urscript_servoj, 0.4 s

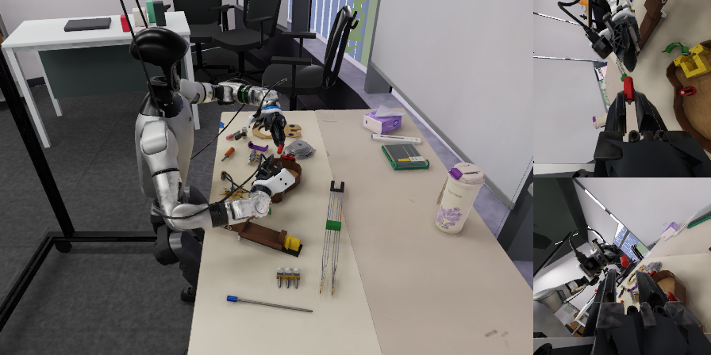R joints -24 -45 18 3 90 29 46, 296 -51 160, 34 90 27, 66 -2 -75, 28. L joints -61 56 -43 5 3 -37 -39, 314 9 179, 20 -87 -44, -27 38 -88, 13. Camera 257 -963 768, 1 81 -59, 100 -2 0
servoj([-0.4222, -0.7922, 0.3184, 0.0547, 1.5743, 0.5008, 0.8062]) # right
rq_move(168) # right
servoj([-1.0678, 0.9719, -0.7577, 0.0956, 0.0457, -0.6450, -0.6785]) # left
rq_move(213) # left

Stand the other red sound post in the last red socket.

rq_move(166) # right
servoj([-1.0713, 0.9696, -0.7538, 0.0954, 0.0388, -0.6387, -0.6791]) # left
rq_move(255) # left
